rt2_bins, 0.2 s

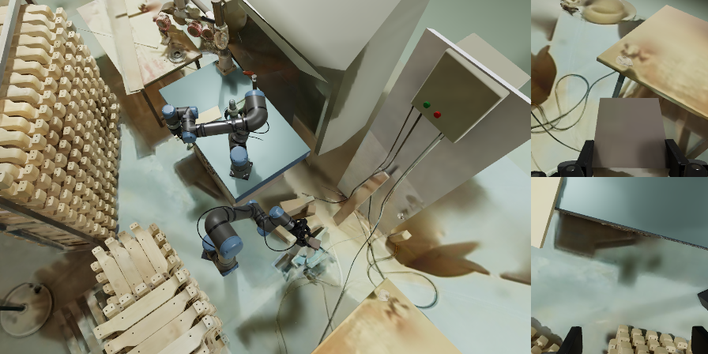R 381 -281 405, 0 0 -100, -90 43 0, 88. L -566 143 291, -79 25 -55, 12 96 26, 61. Camera -404 615 2233, 10 -39 -92, -97 -24 0

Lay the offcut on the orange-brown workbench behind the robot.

0 128 128 128 128 128 128 0 70 144 111 117 121 118 196
